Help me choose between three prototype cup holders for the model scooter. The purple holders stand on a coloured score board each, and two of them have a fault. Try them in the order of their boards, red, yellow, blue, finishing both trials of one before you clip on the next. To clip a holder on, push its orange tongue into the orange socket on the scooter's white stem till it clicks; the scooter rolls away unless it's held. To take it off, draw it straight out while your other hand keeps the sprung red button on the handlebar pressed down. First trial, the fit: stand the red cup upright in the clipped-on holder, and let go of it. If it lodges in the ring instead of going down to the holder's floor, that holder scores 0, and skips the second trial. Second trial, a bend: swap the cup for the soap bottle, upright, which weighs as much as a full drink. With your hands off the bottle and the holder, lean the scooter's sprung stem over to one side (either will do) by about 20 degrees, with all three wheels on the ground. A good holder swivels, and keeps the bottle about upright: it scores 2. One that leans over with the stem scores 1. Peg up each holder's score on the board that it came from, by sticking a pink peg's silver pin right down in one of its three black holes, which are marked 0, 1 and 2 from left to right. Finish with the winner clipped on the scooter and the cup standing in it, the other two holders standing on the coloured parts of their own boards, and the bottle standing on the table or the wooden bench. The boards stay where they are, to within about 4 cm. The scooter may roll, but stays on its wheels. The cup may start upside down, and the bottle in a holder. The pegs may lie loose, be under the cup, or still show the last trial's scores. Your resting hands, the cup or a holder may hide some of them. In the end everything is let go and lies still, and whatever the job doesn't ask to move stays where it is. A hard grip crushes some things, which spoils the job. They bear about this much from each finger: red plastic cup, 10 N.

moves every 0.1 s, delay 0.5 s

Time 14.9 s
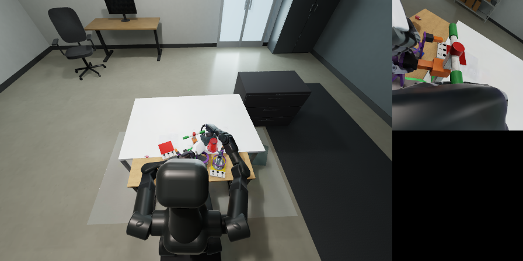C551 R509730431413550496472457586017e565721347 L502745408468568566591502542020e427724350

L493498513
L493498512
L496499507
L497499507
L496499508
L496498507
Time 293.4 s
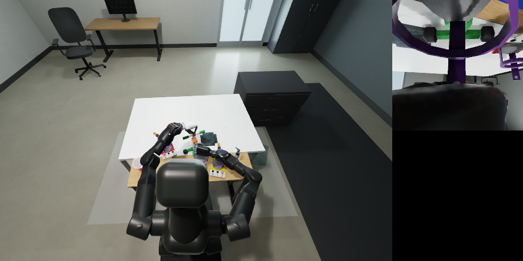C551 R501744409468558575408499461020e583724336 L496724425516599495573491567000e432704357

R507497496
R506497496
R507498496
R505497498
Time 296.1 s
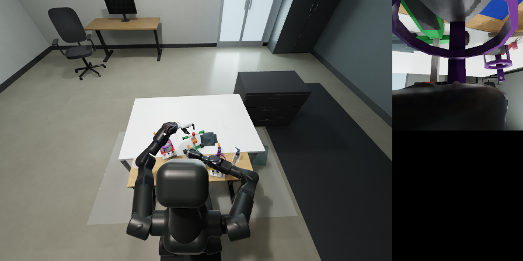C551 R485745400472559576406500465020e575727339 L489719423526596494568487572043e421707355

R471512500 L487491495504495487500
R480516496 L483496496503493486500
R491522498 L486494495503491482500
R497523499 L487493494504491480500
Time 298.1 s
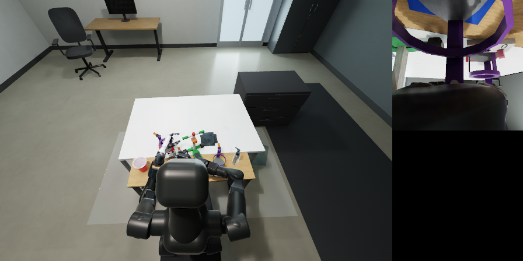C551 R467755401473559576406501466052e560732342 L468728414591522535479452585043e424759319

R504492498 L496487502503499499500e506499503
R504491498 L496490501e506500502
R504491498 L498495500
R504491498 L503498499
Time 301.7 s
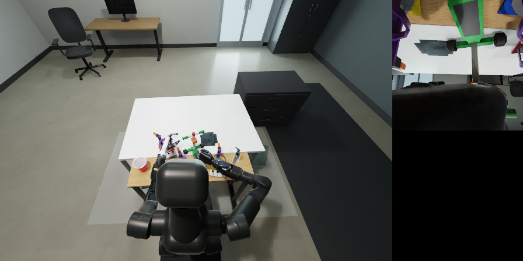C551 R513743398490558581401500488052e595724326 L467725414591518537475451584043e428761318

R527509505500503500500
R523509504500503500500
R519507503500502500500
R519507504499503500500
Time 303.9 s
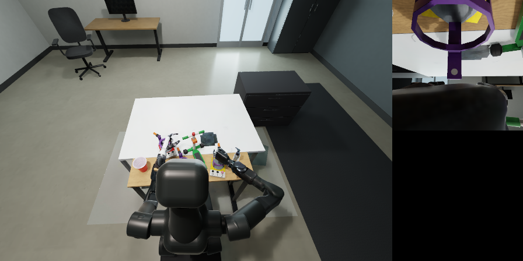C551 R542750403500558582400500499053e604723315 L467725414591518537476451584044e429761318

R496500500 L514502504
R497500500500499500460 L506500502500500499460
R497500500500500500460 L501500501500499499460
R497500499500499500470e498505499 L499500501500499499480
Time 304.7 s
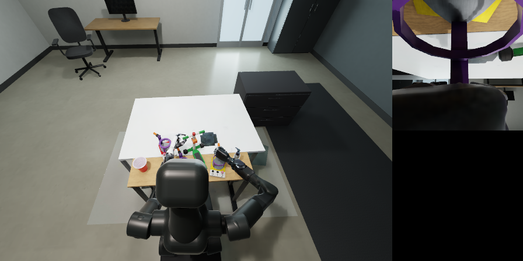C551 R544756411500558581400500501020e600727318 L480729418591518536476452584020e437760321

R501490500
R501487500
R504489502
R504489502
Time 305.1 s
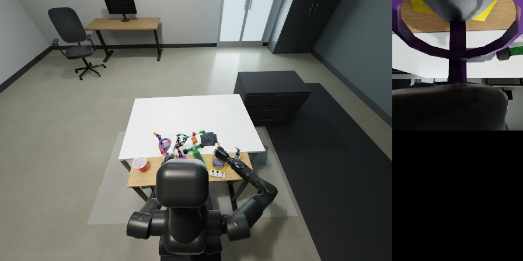C551 R542756411500558581400500500020e600727318 L480729418591518536476451584020e437760321

R503488502
R502488502
R503487502
R503489502
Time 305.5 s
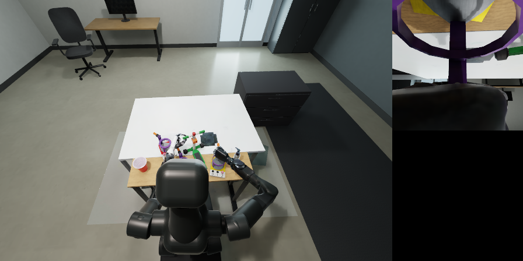C551 R542754410500559581400500499020e601726318 L480729418591518537476451584020e437760321

R503492502
R502494502
R502496502
R502496502
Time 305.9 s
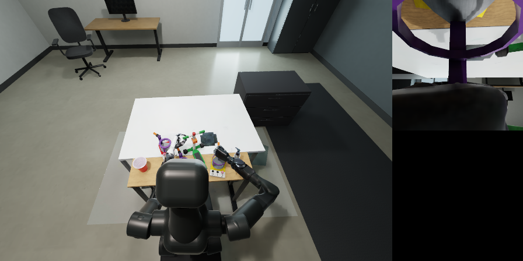C551 R542751410500559581400500499020e601725318 L480729418591518537476451584020e437760321

R502496502
R502496502
R502497502
R501498501
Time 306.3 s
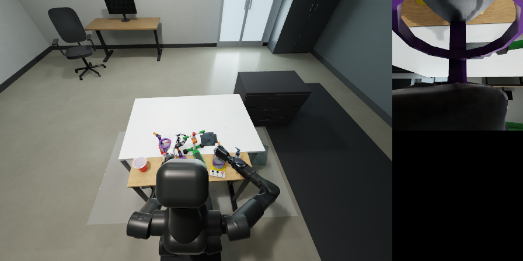C551 R542750410500559581400500500020e602724318 L480729418591518537476451584020e437760321

hold
hold
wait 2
R487494497500495500490
R474489495500491501490
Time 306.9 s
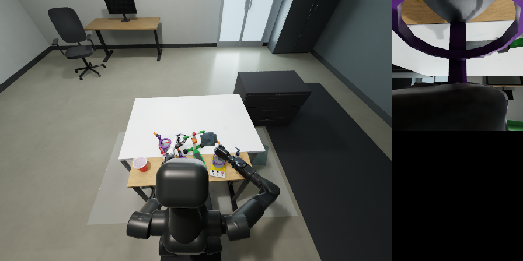C551 R543749410500558581400500500020e601724319 L480729418591518537476451584020e437760321

R464487493500489501490
R460489492500488501490
R457491491500486501490
R457494491500486501490
R457497492500487501490
R460500492500488500490
R472501494500492500490
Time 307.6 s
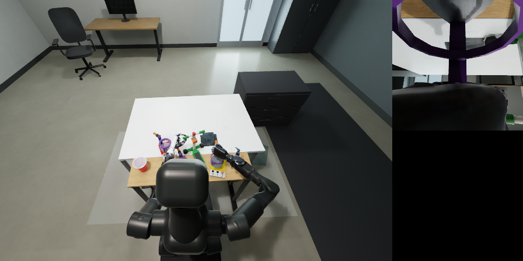C551 R532745409490558581401500487020e599722322 L480729418591518537476451584020e437760321

R476500495500493500490
R478501496500493500490
R479501496500493500490
R482501496500494501490
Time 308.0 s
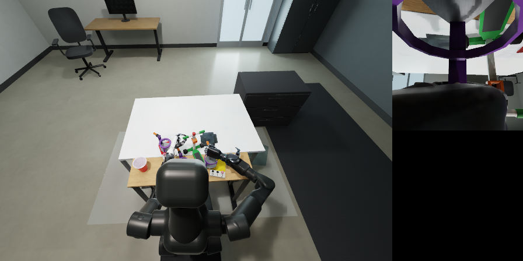C551 R519744406478559578404499473020e595722327 L480729418591518537476451584020e437760321

R485502496500495500490
R487503497500496500490
R488502497500497500490
R489502497500497500490
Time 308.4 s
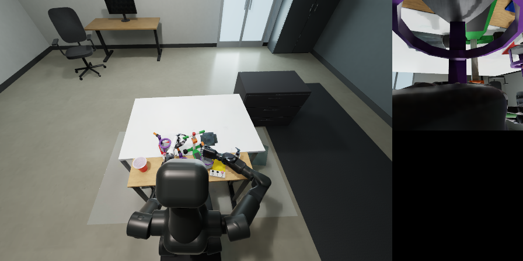C551 R511743405471558576406499465020e591722330 L480729418591518537476451584020e437760321

R489502497500497500490
R490502497499496500490
R492502497499497500490e497496505
R496502498
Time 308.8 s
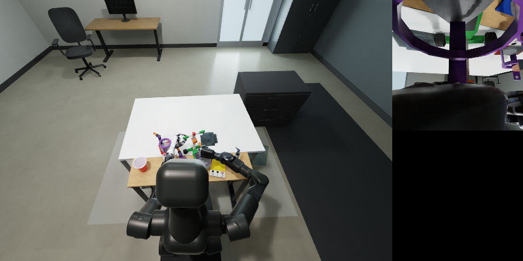C551 R507743405468558575408499462020e589723332 L480729418591518537476451584020e437760321

R498500499
hold
hold
hold
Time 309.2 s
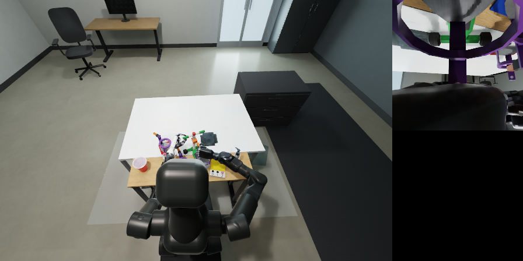C551 R504744404466559573409499458020e588722333 L480729418591518537476451584020e437760321

hold
hold
hold
R498501504
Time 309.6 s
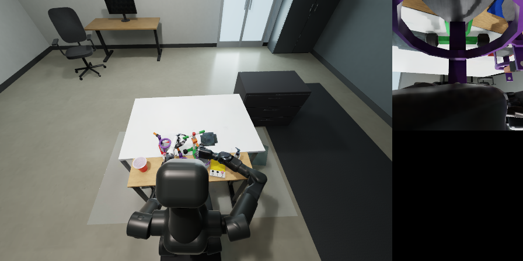C551 R504744404465558573409499458020e588722334 L480729418591518537476451584020e437760321

R496500507
R494500507
R494499504499499500490
R495500504
R495500505
R494501506
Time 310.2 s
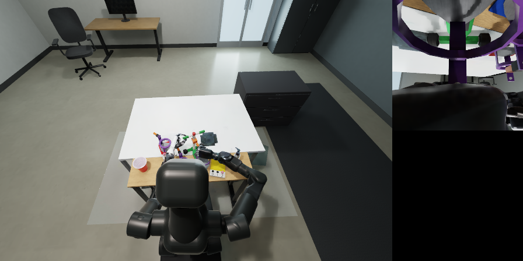C551 R504744405467559574409500459020e587722334 L480729418591518537476451584020e437760321

R495501505
R497501503 L502500498
R498501501 L502500498
R498501500 L503499498
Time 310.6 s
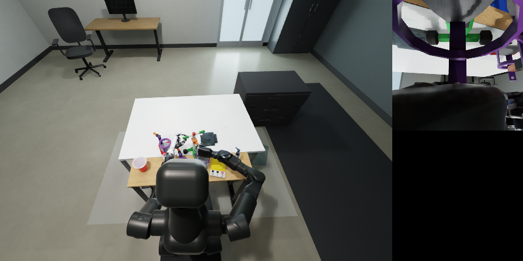C551 R503744407466559573409499458020e585721336 L480729418591518537475452584020e437760321

R498501500 L503499498
L502499498
L502499499
hold
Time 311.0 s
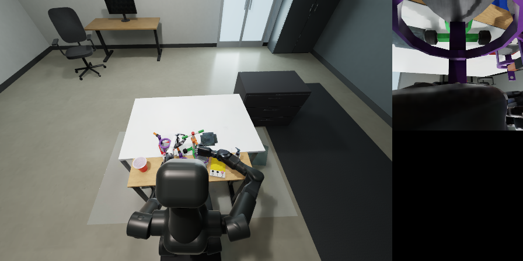C551 R502744408465559573409499458020e584721337 L478729419590518539474452584020e437760321

hold
hold
hold
hold
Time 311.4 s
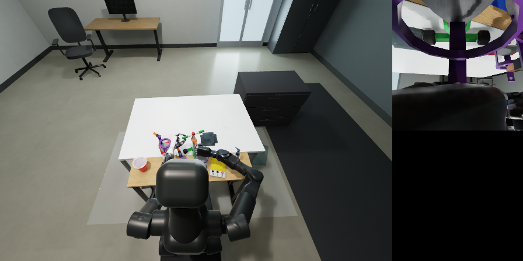C551 R501744408465559573410499457020e583721337 L479729419591518538474452584020e437760321

R498500506
R494501512
R493500515
R493499514
R495500508
R496500507
R497500507
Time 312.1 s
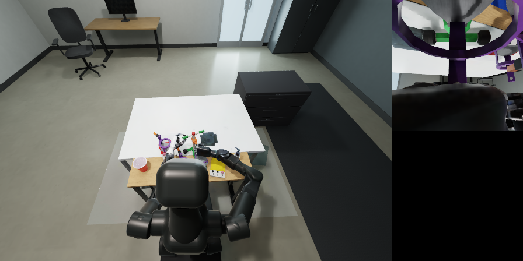C551 R500745410465559572410499457020e582721338 L479729419591518538475451584020e437760321

R498500505
R497500505
R497500507
R498500506
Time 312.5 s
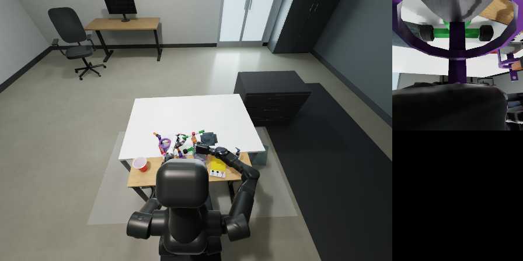C551 R498744414465559572409499458020e578721341 L479729419591518538475451584020e437760321

R499500504
R500500503 L502499499
R502500500e502495501 L502499498
R504500498e505496500 L502499498
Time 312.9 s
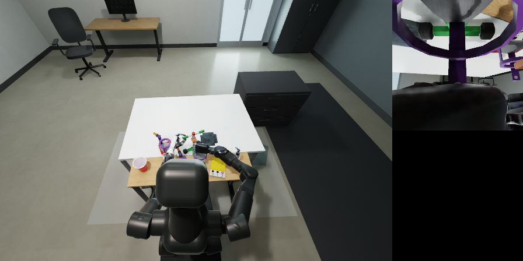C551 R498745415465559572410498457020e577721342 L479729419591518538475452584020e437760321

R503500499 L502498499
R503500500 L502498499
R503501500
R502501500
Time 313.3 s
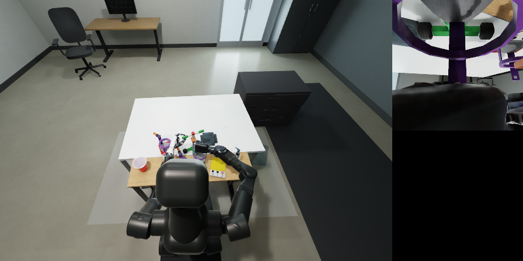C551 R497745416465559572410498457020e576721342 L479729419591518538474452584020e437760321

R502501501
R502501501
hold
R501500500500500500540 L500500500501500499535
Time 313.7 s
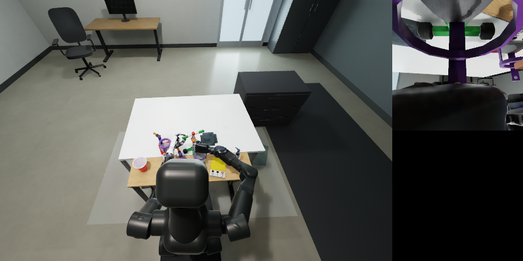C551 R498745415465559573410499457020e576720342 L479729419591518538475451584020e437760321

R501500500500500500540 L500500500500501499535
R501501500500500500529 L500500500500500500523
R500501499500500500508 L498503502499499500505
L498502502
L498502501
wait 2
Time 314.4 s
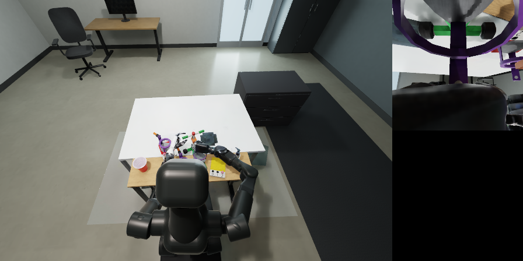C551 R498744416465559573409499458051e577720342 L480728418591517537475451584044e437760321

R502494493 L487498497
R505489485 L475495492
R509486481 L466495487500500504500
R512488482 L461498484499500508500
R511493488 L470500487499500508500
R513496491499502499500 L472501485499500510500
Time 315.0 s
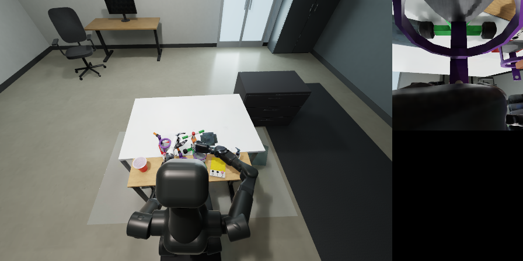C551 R498743414466558573409499458052e579719341 L478728417592517537475451584044e434760320

R516496492499503499500 L470503481498500513500
R516496492 L471503481498500513500
R518497493500503500500 L468503481498500514500
R519497493499504500500 L468504479498501515500e470495486
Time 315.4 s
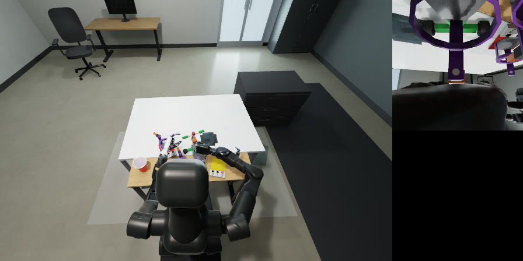C551 R501738409465558574409499458052e584717339 L467726414590524537479450584044e426761317

R517498492499503500500e516492491 L470503481498500513500e475496486
R518497493500503500500 L469503482498499513500
R519497493500503500500 L469504480498500515500
R517497494 L469503482498500514500
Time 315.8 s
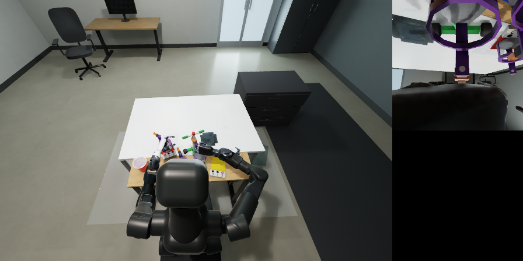C551 R506736406468558575408500461052e589715335 L457728407586538534488450586044e415759314

R518498494500503500500 L468503482498500514500
R519496493500504500500 L468504479497501515500e474489483
R517496493499503500500 L470503481498500513500e480491484
R518497493499503500500 L470502482499500513500
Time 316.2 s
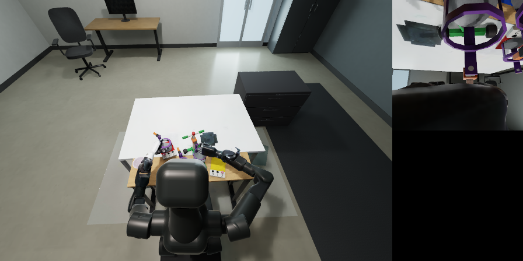C551 R512734403470558576407499464052e595713332 L446729400578554532498451587044e403757309

R519496493500504500500 L469504479498501515500
R517497493500503500500 L471504481498500514500
R517497493500503500500 L471506482498500514500e480487482
R519497493500504500500 L470509481497501515500e481487480
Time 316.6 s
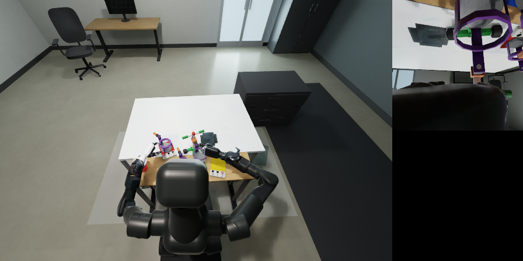C551 R518733401473558577405498468052e600712327 L434730393567568530507454588044e392752303

R517497494500503500500 L472509483497501513500
R518497493499503500500 L470511484497500513500
R518496493499503501500 L468516484497500514500
R517496493500503501500 L469517485497500514500
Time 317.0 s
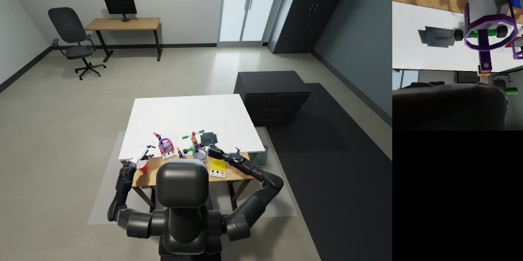C551 R524731398477558578404499473052e604710323 L422732386552581528517458589044e382746296

R517498494500503500500 L470519486497500513500
R517498493500503500500 L471520487497500513500
R517497494500504500500 L471521488496500512500
R512498495 L481513492498500508500
